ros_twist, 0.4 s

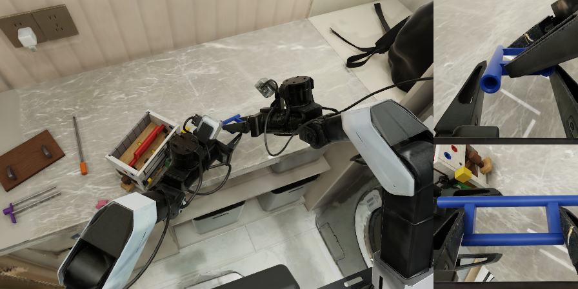R 470 -169 79, 52 74 -43, 48 -67 -57, 87. L 456 -143 79, 58 -79 -20, -80 -59 1, 60. Camera 81 10 675, 49 -16 -85, -31 -95 0

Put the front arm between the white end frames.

right_twist: {linear: {x: 0.000, y: 0.000, z: 0.000}, angular: {x: 0.00, y: 0.00, z: 0.00}}
right_gripper: {position: 0.046}
left_twist: {linear: {x: 0.013, y: -0.020, z: -0.005}, angular: {x: 0.00, y: 0.00, z: 0.00}}
left_gripper: {position: 0.060}
